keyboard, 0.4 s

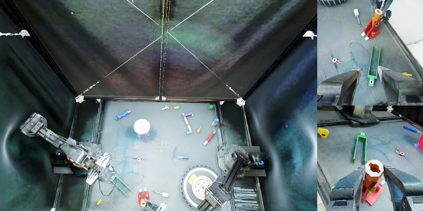R -60 1135 -30, -72 24 65, 60 -26 76, 27. L -222 1016 96, 47 84 -27, -51 0 -86, 27. Camera 1238, 2 90 44, 100 -2 0

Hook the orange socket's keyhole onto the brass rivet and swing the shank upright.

R> d1 r1 s1 i1 x4 L> d7 f31 w89 q11 j13
